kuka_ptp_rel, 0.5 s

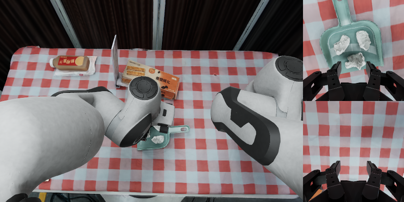R joints -25 -5 15 -149 2 144 29, 429 -329 152, 0 0 -100, -100 -6 0, 55. L joints -33 19 -1 -136 1 155 19, 419 -32 58, 0 0 -100, -99 15 0, 51. Camera 176 -57 872, 40 1 -92, 4 -100 1

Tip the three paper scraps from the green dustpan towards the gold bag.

R: GRIP(54.7)
L: PTP_REL {A1 5.83, A2 -5.03, A3 0.18, A4 -6.50, A5 -0.30, A6 1.19, A7 17.60}
L: GRIP(44.3)
